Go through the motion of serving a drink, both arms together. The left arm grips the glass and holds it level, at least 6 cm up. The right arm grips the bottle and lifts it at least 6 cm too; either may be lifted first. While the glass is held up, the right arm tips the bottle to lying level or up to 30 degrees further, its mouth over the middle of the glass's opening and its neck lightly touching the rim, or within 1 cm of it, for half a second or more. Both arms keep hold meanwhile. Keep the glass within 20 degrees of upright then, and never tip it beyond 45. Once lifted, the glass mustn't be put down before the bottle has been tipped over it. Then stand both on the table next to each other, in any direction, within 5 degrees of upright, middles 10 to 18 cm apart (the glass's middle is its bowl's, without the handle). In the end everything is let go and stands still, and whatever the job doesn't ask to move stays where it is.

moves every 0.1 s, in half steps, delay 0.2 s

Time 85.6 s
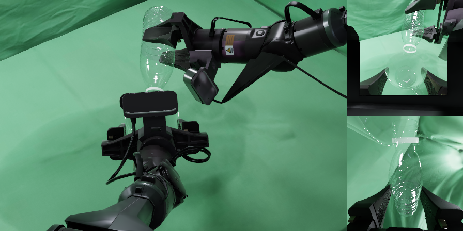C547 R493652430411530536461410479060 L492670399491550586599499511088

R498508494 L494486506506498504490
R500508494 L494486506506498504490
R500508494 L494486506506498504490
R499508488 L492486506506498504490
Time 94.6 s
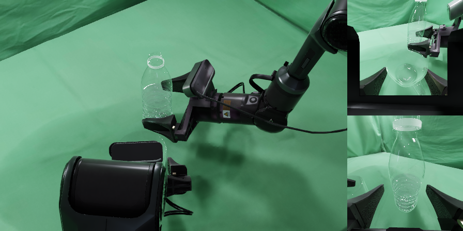C547 R492689430408523531532499595098 L486692396493546588600501508099

R541464485 L503472452500500500500
R551450483500500506500 L506458439
R539450487503500508500 L505468454
R535450490503500508500 L503472456
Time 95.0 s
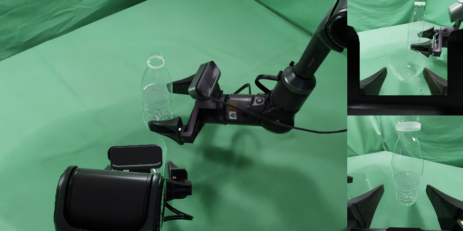C547 R495689428408525531532500595098 L486691392493547588600500508099

R535454490503500508500 L503476458
R537456490503500508500 L503476458
R532458492503498508500 L502480462
R522464495503498508500 L502486472
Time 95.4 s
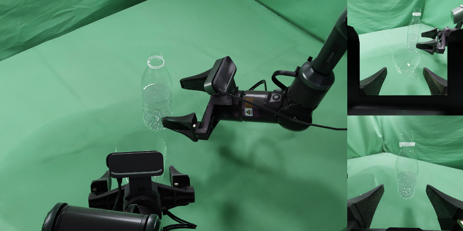C547 R502683426408524532533500595098 L487684384493545589600499508099

R518466495503498508500 L502490476
R518470493500500506500 L503492478
R518470495500500506500 L503492478
R518470495500500506500 L503494480
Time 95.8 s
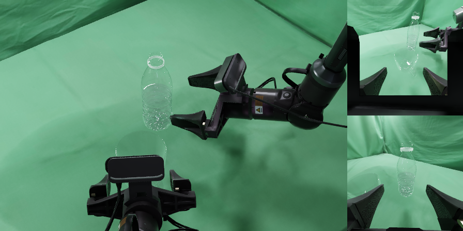C547 R505681425408524531532499595098 L487681380493546589600499508099

R518472495 L501494480
R518474495 L501494480
R514478495 L501496484
R508480497 L503500490
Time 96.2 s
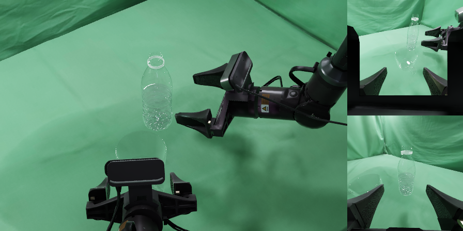C547 R508679424408523532532499595098 L488679378493545589600500509099

R506482500 L502502494
R504482500 L502502494
R504482500 L502502494
R504482500 L502502494
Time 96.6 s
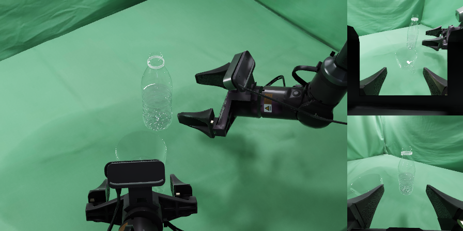C547 R509678424408523532532499595098 L488679377492546589600500509099

R504482500 L502500496
R504484500 L502500496
R504486498 L502502496
R502492498 L502500496
R502492498 L502500496
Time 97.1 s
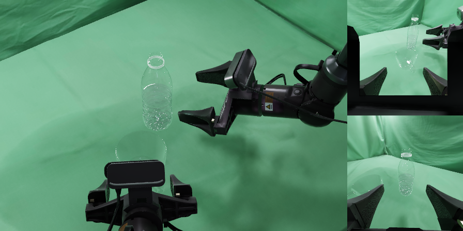C547 R509677424408522532532499595098 L488679376493546589600500509099

R502494500 L502500496
R500494500 L502500496
R500492500 L502502496
R500494498 L502500496
R500494500 L502500496
R500494500 L502502496
R500494498 L502502496
R500492500 L502502496
R500494498 L502500496
R500494498 L502502496
R500494500
R500492500
R500494500
R500494498
R500494498
R500494500
R500492498
R500492500
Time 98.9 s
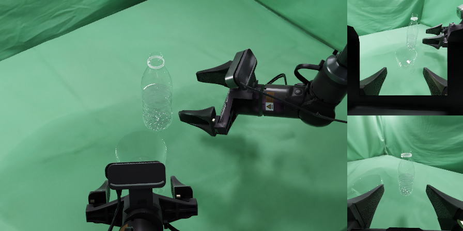C547 R509677424408522531532499595098 L488679376493546588600500508099

done
